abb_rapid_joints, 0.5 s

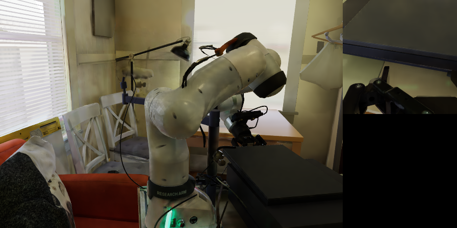R joints 8 -62 -121 -100 -74 63 -10, 404 279 72, 20 -85 -49, -97 -23 1, 87. Camera -92 -683 493, 14 96 -23, 99 -14 0
MoveAbsJ [8.2,-61.5,-121.2,-99.9,-73.6,62.9,-10.4], vmax, fine, tool0;
g_MoveTo 87.5;

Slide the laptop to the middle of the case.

MoveAbsJ [8.7,-59.7,-120.9,-100.2,-72.0,59.8,-11.4], vmax, fine, tool0;
g_MoveTo 87.7;
